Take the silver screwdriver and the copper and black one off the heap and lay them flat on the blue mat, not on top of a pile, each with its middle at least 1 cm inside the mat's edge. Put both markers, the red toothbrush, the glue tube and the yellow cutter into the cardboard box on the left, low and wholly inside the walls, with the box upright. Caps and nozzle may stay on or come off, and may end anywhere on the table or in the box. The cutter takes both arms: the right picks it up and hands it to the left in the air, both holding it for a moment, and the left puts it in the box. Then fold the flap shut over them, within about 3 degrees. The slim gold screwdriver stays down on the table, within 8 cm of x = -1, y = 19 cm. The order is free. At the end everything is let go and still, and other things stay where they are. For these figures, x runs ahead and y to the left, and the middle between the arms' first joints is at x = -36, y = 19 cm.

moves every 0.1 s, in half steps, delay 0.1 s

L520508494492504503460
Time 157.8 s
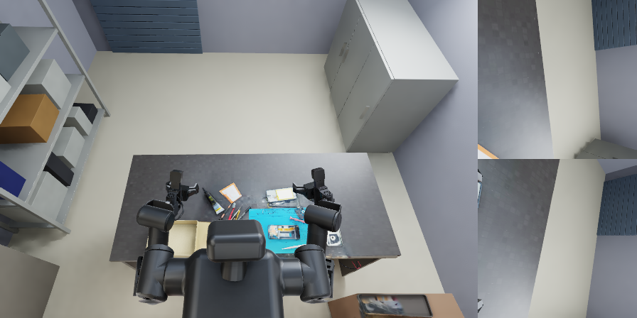C558 R580777395477557579596499528107e575776282 L442782393510559580599502486107e425778282

L541518486486508506460
L583528480476518510460
L611542468464524515460
L624556458452530524460e443450631
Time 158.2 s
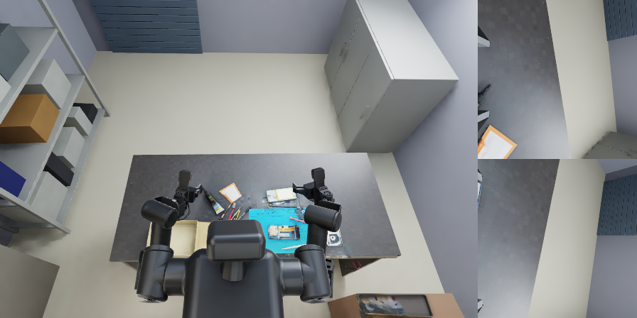C558 R580777395477557579596499528107e575776282 L452787390513567573598503480059e425777288

L646564446443536528468e479446652
L658570436433540533484e480424674
L664576433429542537494e483394694
L656584430426542543500e514378702
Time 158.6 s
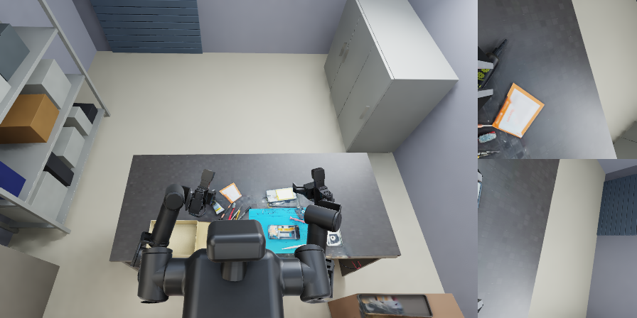C558 R580777395477557579596499528107e575776282 L476794384519582554593503462021e422770305

L633590434429538548500e566382682
L608582448442532546500e608396645
L598560467457528536500e635414602
L566532486476518519500
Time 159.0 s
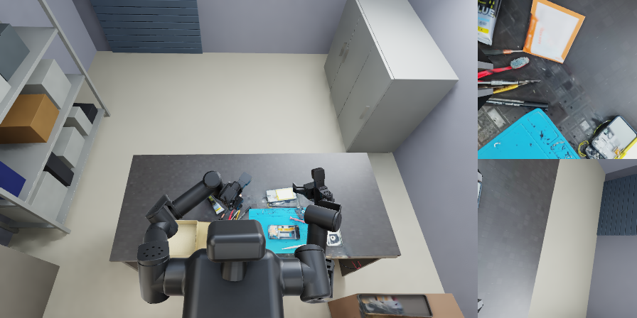C558 R580777395477557579596499528107e575776282 L503809371507599509580500439020e433753333

L538518495487510510500
L516510498494504506500
L506500500e506482511
Le495486509
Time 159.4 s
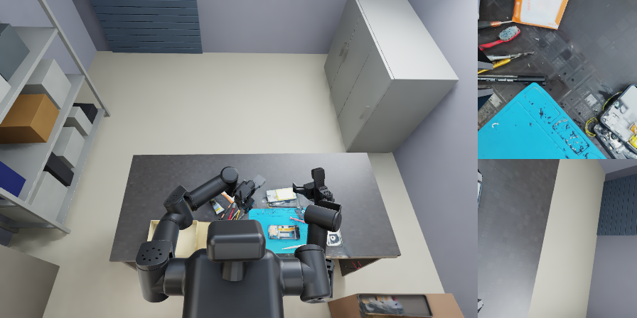C558 R580777395477557579596499528107e575776282 L511813369500600500575499434020e447746339

L494498506
hold
hold
L502520504
L504540504
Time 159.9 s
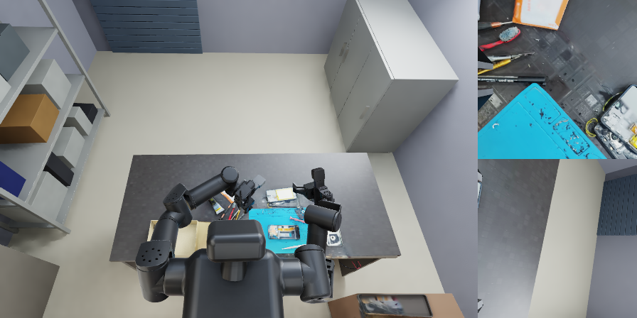C558 R580777395477557579596499528107e575776282 L511813370500600501575500434020e447745340

L508556500497498500500
L510564498e517494502
L506552497e509488505
L496534504503500503500
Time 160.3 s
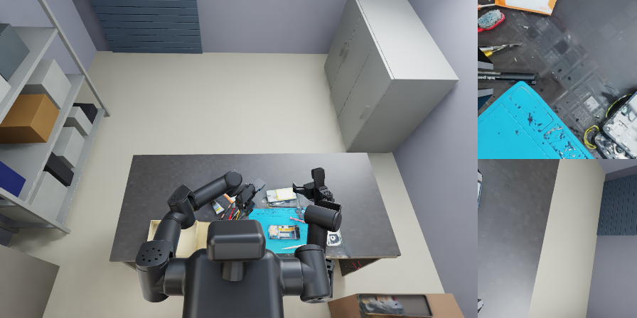C558 R580777395477557579596499528107e575776282 L513824370501600499576499435020e450746340

L501526501
L503526497
L501516496500500500495
L501508496499500501495e500488508
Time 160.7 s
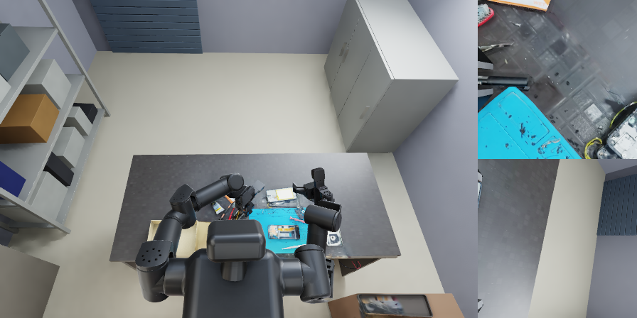C558 R580777395477557579596499528107e575776282 L512830371500600500576500435019e451745340

L503502497500500500491e500486508
L494500506501500501492
L499500501500500500494
L500500500500500500495
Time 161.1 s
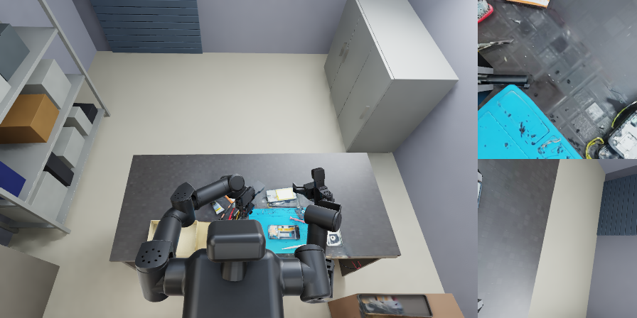C558 R580777395477557579596499528107e575776282 L512830371500600500576500435011e451744341

L500482500500500500495
L500466500500500500495
L500438503500500500505
L500418503
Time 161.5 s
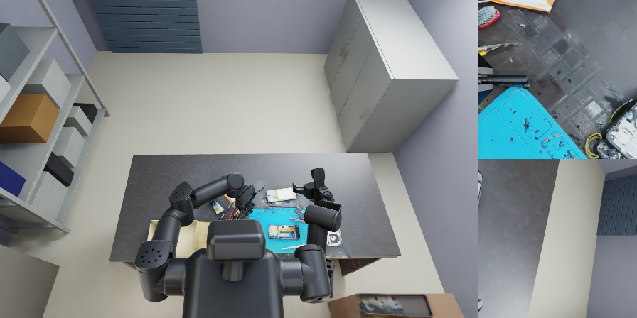C558 R580777395477557579596499528107e575776282 L512825370500600499576500435010e450743341

L503434506
L502458504e485472516
L499482501e489478512
L494494506
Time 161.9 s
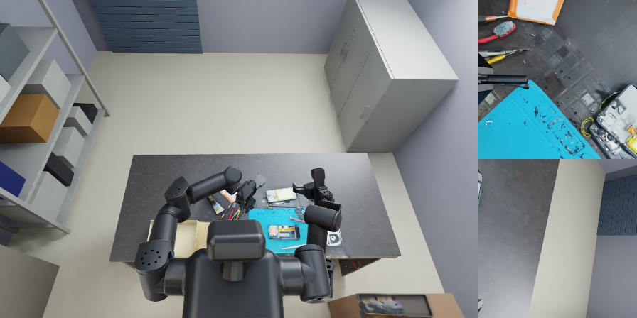C558 R580777395477557579596499528107e575776282 L513814370500600499576499435010e447739344

hold
hold
hold
L480498492500506500490
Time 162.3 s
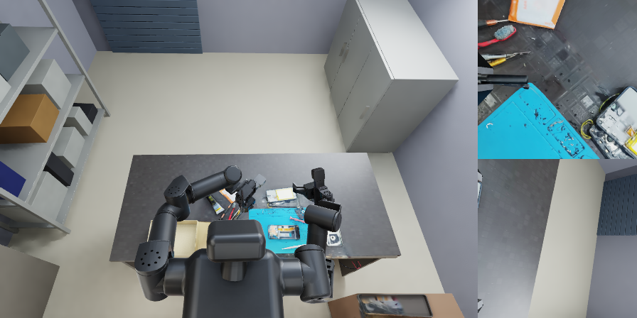C558 R580777395477557579596499528107e575776282 L512814371500600500576500435010e445738344

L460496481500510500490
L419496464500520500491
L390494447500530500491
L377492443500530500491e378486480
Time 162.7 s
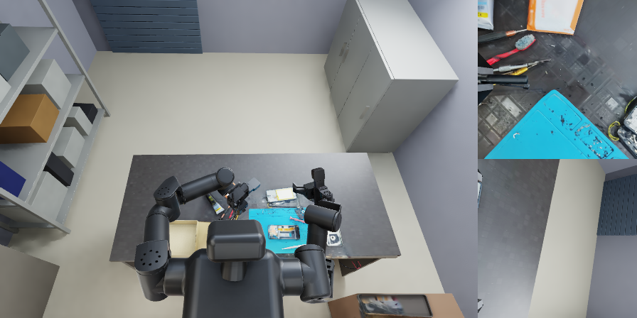C558 R580777395477557579596499528107e575776282 L500812366500600500568500427010e434738343

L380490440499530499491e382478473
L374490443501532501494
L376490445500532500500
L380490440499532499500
